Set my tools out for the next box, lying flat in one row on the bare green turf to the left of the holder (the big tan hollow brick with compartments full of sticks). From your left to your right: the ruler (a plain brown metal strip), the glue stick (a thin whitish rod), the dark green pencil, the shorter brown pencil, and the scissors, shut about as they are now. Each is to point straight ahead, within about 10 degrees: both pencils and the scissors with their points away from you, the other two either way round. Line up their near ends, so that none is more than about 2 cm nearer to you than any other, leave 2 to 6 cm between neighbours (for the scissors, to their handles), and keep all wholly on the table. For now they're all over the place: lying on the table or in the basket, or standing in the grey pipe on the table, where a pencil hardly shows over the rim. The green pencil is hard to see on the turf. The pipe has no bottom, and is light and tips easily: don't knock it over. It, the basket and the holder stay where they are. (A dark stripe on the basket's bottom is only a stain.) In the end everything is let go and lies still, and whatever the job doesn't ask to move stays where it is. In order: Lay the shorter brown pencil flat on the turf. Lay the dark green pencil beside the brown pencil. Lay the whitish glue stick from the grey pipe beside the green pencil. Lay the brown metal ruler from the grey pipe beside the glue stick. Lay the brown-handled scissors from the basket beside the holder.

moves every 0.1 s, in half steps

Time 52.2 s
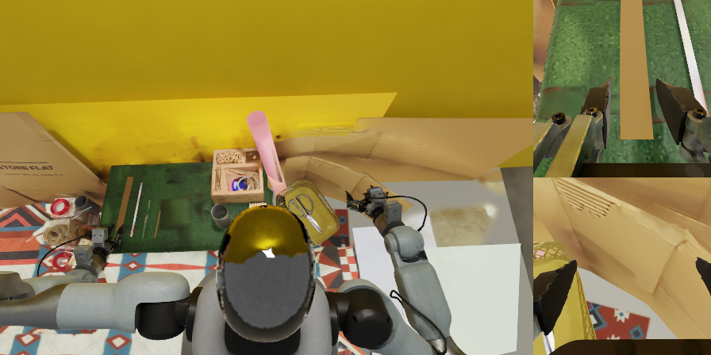C568 R585773352481559578597499524092e614726203 L359808324502563578600501497035e359670248

hold
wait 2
L512456501490508499500
L520412504482516500500
L541402518486524505500
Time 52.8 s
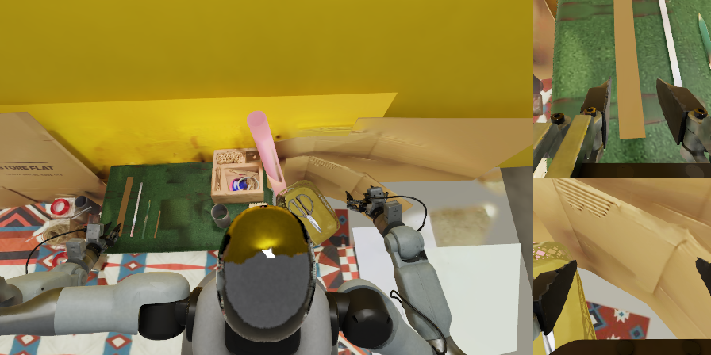C568 R585773352481559578597499524092e614726203 L360800323506569572600501491036e361661244

L573432515486532505500
L585446512485536507500
L575444511487534509500
L577448509485534509506
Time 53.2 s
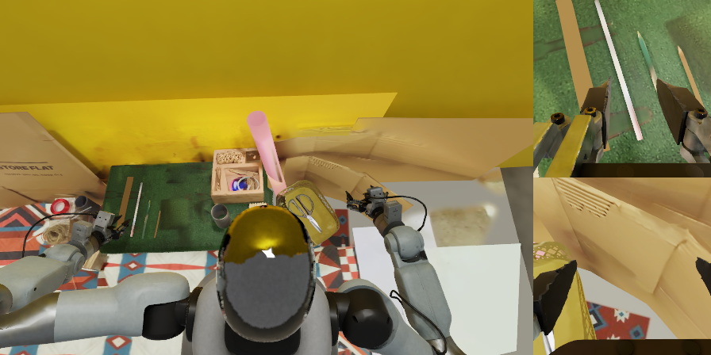C568 R585773352481559578597499524092e614726203 L376786325519578560594505465036e367647239

L578448507485534511506
L577446511489536511506
L577448509489536511500
L574452507489534513500
